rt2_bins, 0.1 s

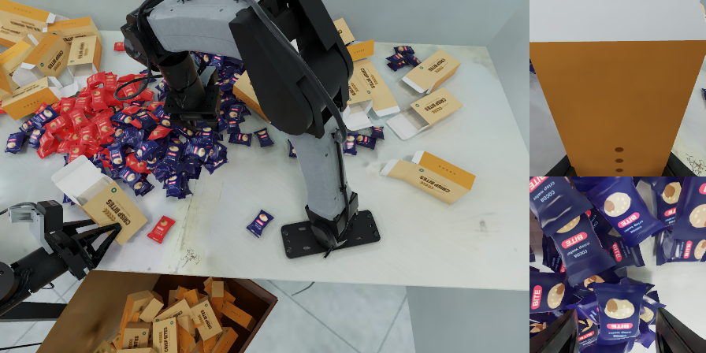R 267 -174 83, -2 -9 -100, -26 -96 9, 50. L 77 26 73, 59 -72 -37, -57 -70 43, 40. Camera -122 -235 599, 43 -8 -90, -18 -98 0

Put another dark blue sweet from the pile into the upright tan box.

0 128 128 128 128 128 128 124 128 128 128 128 128 128 156
